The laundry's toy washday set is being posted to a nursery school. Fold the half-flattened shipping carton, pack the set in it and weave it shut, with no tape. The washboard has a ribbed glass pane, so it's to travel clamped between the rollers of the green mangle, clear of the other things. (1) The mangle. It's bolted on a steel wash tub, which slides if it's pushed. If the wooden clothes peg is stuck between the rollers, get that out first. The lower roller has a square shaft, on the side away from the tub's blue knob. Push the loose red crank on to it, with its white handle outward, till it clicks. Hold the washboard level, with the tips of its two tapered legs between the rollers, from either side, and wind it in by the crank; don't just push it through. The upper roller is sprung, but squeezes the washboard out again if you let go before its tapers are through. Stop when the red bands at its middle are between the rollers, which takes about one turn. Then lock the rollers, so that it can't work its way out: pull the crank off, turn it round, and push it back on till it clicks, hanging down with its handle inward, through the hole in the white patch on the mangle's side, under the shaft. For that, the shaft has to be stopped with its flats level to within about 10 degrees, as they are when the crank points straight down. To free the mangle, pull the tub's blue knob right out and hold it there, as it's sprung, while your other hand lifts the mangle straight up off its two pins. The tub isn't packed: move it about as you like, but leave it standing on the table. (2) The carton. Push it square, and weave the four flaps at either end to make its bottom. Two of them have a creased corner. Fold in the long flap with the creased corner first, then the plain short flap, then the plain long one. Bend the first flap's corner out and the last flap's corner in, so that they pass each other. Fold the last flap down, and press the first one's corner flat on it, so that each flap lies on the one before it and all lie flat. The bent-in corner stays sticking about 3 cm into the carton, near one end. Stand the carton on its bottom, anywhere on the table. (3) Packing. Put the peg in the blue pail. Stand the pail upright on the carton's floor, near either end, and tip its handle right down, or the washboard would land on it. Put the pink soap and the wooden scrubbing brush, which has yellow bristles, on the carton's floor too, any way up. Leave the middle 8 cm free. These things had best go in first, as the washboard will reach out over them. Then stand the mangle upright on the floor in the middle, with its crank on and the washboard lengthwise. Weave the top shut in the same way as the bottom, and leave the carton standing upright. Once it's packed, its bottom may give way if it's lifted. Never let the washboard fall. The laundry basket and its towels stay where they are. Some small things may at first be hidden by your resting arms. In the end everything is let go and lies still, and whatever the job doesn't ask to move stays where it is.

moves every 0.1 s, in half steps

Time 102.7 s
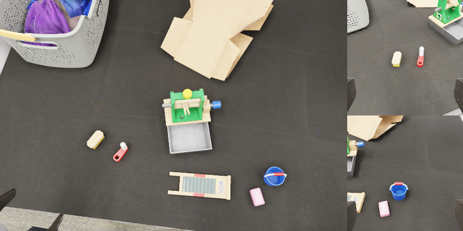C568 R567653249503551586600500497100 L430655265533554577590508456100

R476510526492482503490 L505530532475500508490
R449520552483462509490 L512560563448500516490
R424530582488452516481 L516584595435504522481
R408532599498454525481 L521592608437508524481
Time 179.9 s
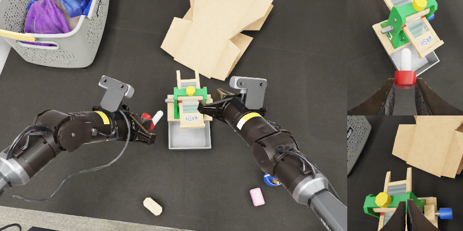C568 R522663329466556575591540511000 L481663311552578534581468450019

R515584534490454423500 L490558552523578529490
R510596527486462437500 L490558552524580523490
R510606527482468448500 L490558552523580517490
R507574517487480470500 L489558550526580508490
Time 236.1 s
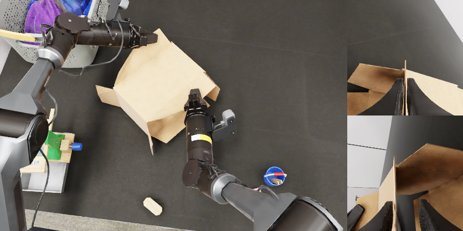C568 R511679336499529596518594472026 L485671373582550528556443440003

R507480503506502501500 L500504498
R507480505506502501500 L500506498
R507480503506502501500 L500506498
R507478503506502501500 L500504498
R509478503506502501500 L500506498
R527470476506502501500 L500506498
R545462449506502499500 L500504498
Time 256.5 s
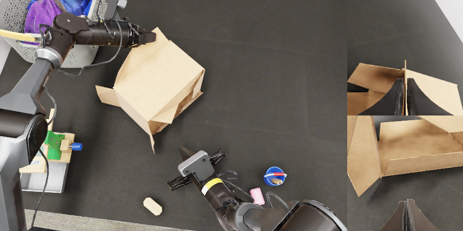C568 R501700305451545575584500554000 L484671374581550529557442441003

R498474510507502507500 L507500495
R498474510507502507500 L507500495
R495474509507500507500 L507500495
R498474510507502507500 L507500495
R498472510507502507500 L507500495
R497474509507500507500 L507500495
R498474510507502507500 L507500495
R498474510507502507500 L507500495
R496474511507502507500 L507500495
R496472511507502507500 L507500495
R498474510507502507500 L507500495
R498474510507502507500 L507500495
R494496541498498502500 L507500495
R493518574489496496500 L507500495
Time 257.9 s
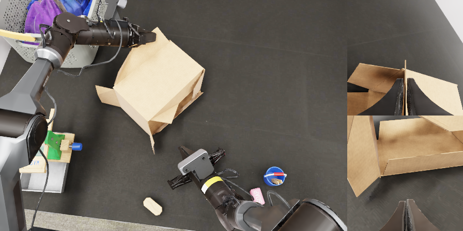C568 R501702307451547574584501555000 L484671374581550529557442441003

R477512590491498497500 L507500495
R463498587 L507500495
R451482578 L507500495
R446474573507498505500 L507500495
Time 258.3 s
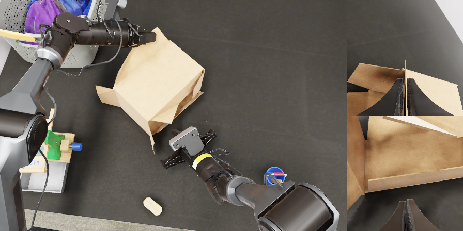C568 R496705319452552571583502555000 L484671374581550529557442441003

R447472565507498505500 L507500495
R449470560507500505500 L507500495
R464472542507500503500 L507500495
R477464534511500506500 L507500495
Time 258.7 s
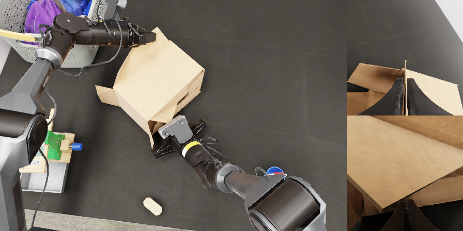C568 R491707325453555569583501556000 L484671374581550529557443441003

R484462525511500508500 L507500495
R486460524513502508500 L507500495
R511460492511502508500 L507500495
R536460458511502508500 L507500495
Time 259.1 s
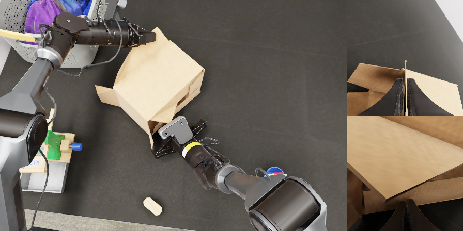C568 R492707323453555569583501556000 L484671374581550529557443441003

R556460429511502508500 L507500495
R562460418511502508500 L507500493
R520436430512516523523 L507500495
R479412444512530537523 L507500495
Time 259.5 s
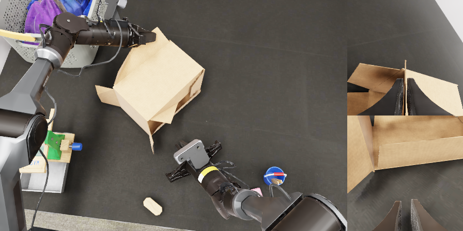C568 R499704308453554570584503554015 L484671374581550529557443441003

R447392459508546553524 L507500495
R438386465505558562511 L507500495
R442396477499558563500 L507500493
R446404488499552561500 L507500495
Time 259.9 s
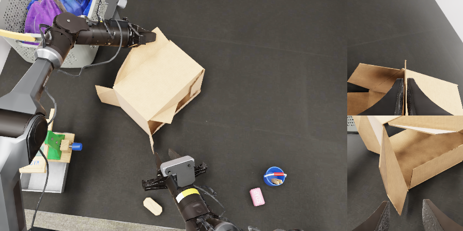C568 R488692299461544581592527529032 L484671374581550529557443441003

R458432519502534542500 L507500495
R468456543506520525500 L507500495
R478476556508510513500 L507500495
R486486555507506507500 L507500495
